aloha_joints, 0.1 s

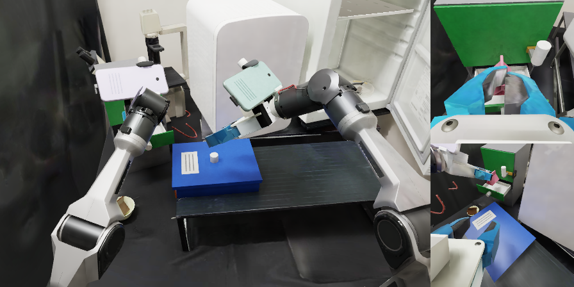R joints 13 83 -92 35 61 96, 386 -47 299, 56 58 -59, 72 -70 -1, 52. L joints -25 115 -129 37 67 97, 558 166 266, 84 17 -51, 20 -98 1, 4. Camera -219 32 744, 79 -9 -61, -12 -99 -1
[-0.442, 2.001, -2.247, 0.651, 1.165, 1.689, 0.03, 0.234, 1.446, -1.604, 0.612, 1.071, 1.672, 0.38]

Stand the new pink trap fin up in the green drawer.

[-0.443, 2.007, -2.251, 0.650, 1.167, 1.684, 0.01, 0.234, 1.446, -1.604, 0.612, 1.071, 1.672, 0.39]
